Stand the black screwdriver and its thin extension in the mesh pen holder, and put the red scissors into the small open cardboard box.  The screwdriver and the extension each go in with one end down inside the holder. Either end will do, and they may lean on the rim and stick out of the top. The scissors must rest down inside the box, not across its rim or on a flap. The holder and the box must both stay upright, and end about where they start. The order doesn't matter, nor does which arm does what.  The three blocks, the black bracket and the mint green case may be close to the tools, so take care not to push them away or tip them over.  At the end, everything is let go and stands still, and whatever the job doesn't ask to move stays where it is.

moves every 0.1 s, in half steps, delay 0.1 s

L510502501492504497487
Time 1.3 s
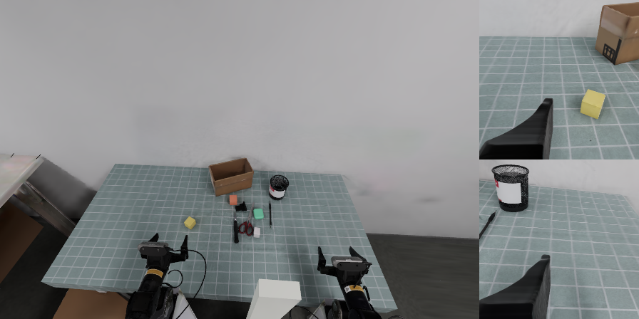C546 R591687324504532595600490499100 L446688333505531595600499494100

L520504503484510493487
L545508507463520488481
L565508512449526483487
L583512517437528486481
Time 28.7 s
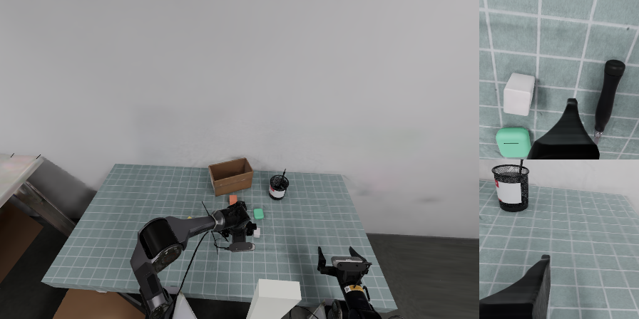C546 R591687324504532595600490499100 L505708345500598519400502493065

hold
hold
hold
L492514502500502500476
L482530505500504500476
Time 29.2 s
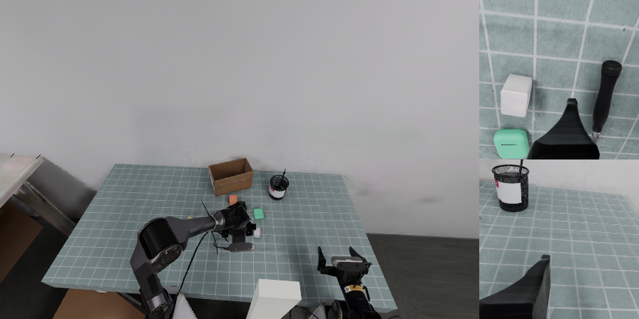C546 R591687324504532595600490499100 L504708345499598519400501493059

L485550511502504498488
L495562520
L503556522
L505550518
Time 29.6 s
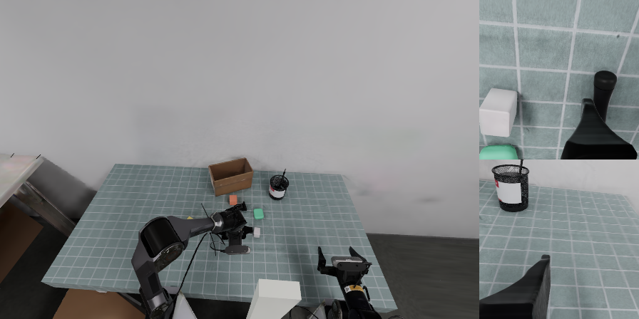C546 R591687324504532595600490499100 L501715345499598519400500495041

L505538514
L503530512
L500520508
L500514506
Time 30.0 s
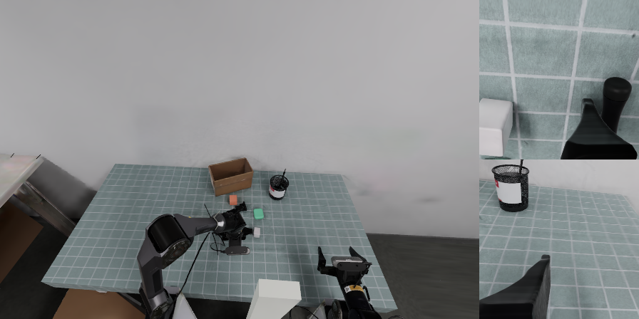C546 R591687324504532595600490499100 L502720347500598520400500496041

L500512506
L500510506
L500512506
L500510506
L500508504
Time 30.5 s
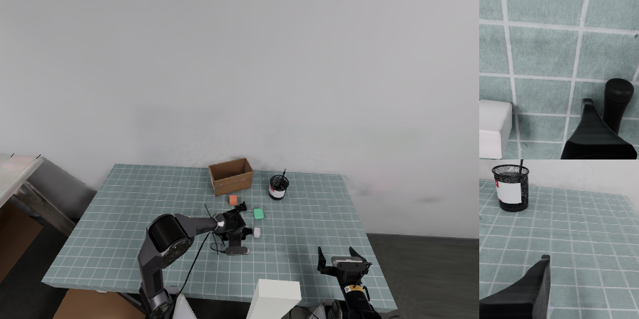C546 R591687324504532595600490499100 L502720347500598520400501496041

L500504502
hold
hold
hold
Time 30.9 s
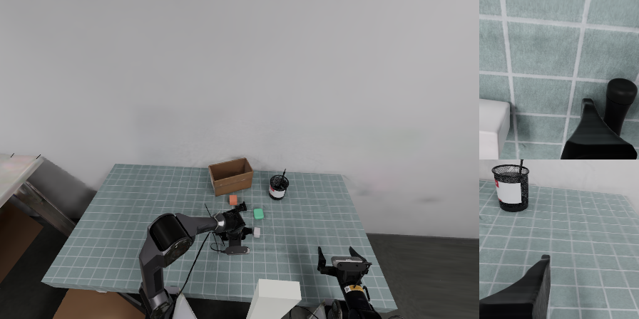C546 R591687324504532595600490499100 L502721348500598520400501495041

hold
L500500500500500500460
L500500500500500502460
L500500500500500502473
L500502500498500502482
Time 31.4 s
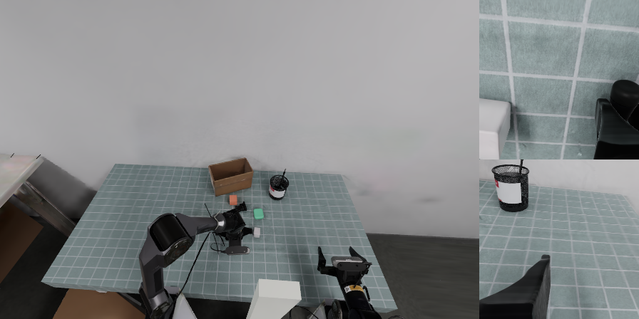C546 R591687324504532595600490499100 L502721348500598520400501495018

L500482498498502500482
L500462496500502500482
L508440503502492494490
L519420511505482484490
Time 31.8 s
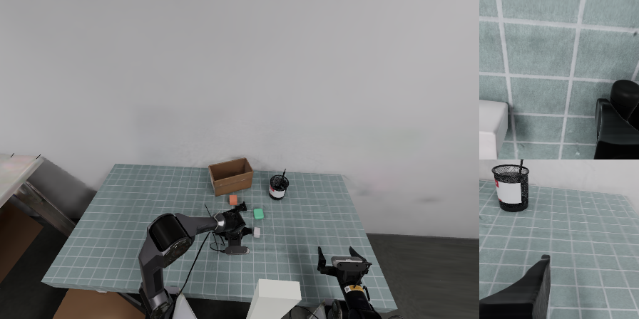C546 R591687324504532595600490499100 L501720348499598520400500495018

L529422518506474476490
L529432522508468471490
L521454515505476480490
L515470509503486486490
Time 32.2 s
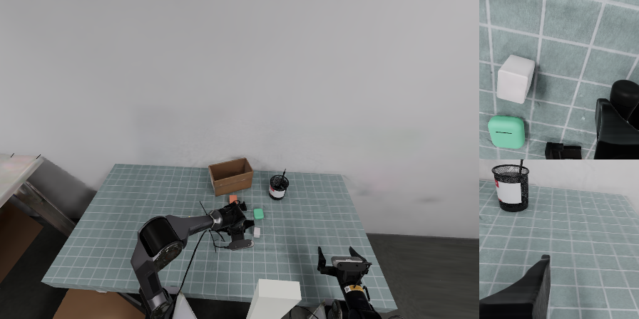C546 R591687324504532595600490499100 L505711350506597523402510484018

L508478505501494492490
L508480503502496494490
L508480501502496494490
L508480503502496494490
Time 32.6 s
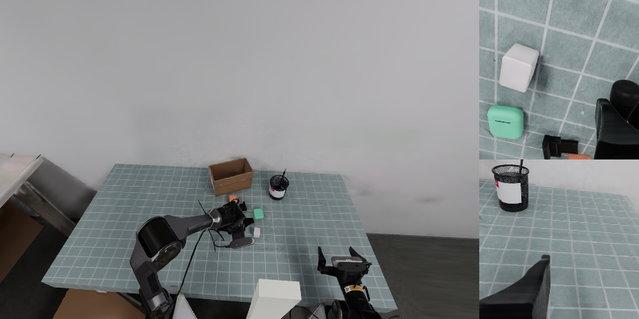C546 R591687324504532595600490499100 L505710351507597524403512480018

L508484501
L506490500
L502496500
hold
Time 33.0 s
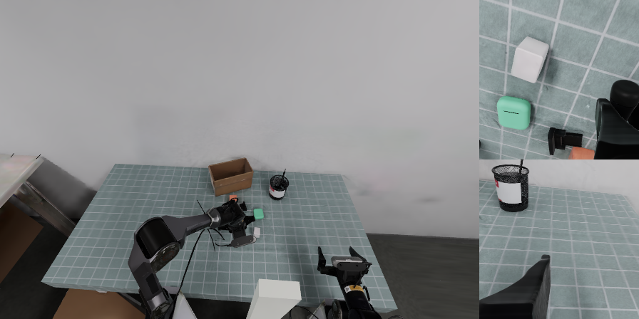C546 R591687324504532595600490499100 L506708351509596525403515479018

hold
hold
L513488509503490488490
L529476522504478476490
L559448546507454449490
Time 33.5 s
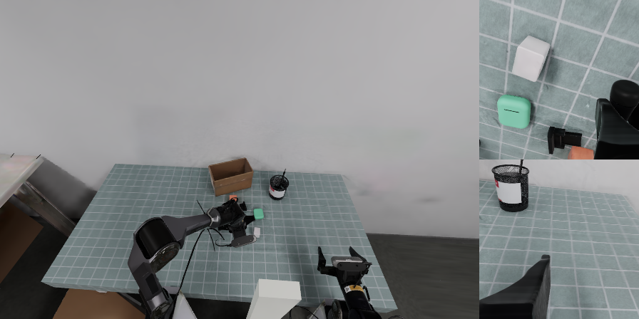C546 R591687324504532595600490499100 L506707351510596525404516476018

L584426569511436427490
L602406586508424409490
L608398591504420402490
L606392592498422396490
